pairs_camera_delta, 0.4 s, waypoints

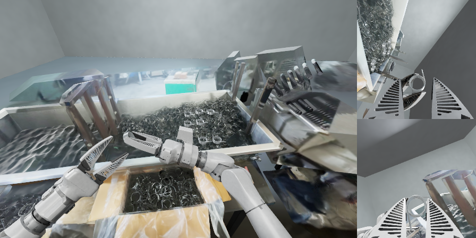R -164 67 515, -95 -31 0, 6 -21 98, 51. L -217 101 507, 58 -64 51, -45 -77 -45, 75. Base. Camera 776, 0 -81 -59

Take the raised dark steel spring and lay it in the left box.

R: position x=+0 y=+0 z=+0 rotation rx=+0.1 ry=-0.1 rz=+0.0 grip=-40 | L: position x=+36 y=-28 z=+10 rotation rx=+0.0 ry=+0.0 rz=-0.2 grip=+2 | base forward=+0 left=+0 turn_left=+0.0
